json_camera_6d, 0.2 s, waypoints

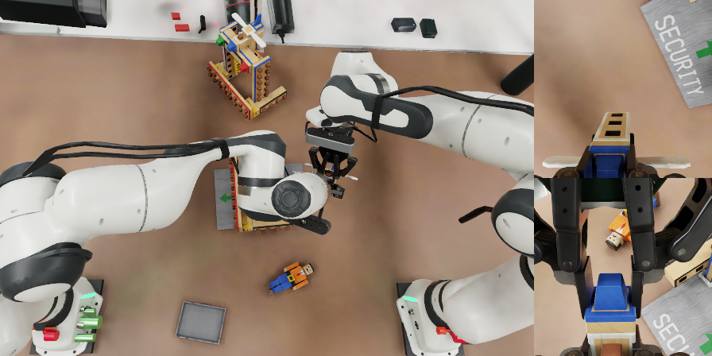R 176 6 989, -9 84 53, -91 -29 30, 32. L 160 16 949, 35 -6 94, -91 -28 32, 31. Camera 1117, 4 -35 -93
{"right": {"position": [0.176, 0.006, 0.989], "rotation": [-0.409, 0.450, -0.794, -0.908, -0.289, 0.304], "gripper": 0.032}, "left": {"position": [0.160, 0.016, 0.949], "rotation": [-0.247, 0.957, 0.156, -0.905, -0.285, 0.315], "gripper": 0.031}}

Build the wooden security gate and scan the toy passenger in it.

{"right": {"position": [0.173, 0.009, 0.983], "rotation": [-0.403, 0.438, -0.803, -0.910, -0.287, 0.300], "gripper": 0.000}, "left": {"position": [0.160, 0.014, 0.958], "rotation": [-0.244, 0.957, 0.158, -0.906, -0.283, 0.314], "gripper": 0.000}}
